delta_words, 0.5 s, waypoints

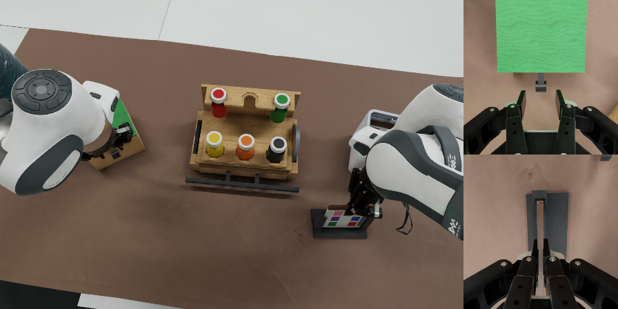R 291 686 180, -16 95 -27, 1 28 96, 7. L -283 648 314, -13 97 22, 88 0 48, 44. Camera 777, 1 91 42, 100 -1 0

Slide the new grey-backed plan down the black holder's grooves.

R down 2 near 1 tipaway 0 open 51 L left 3 down 28 away 7 open 1
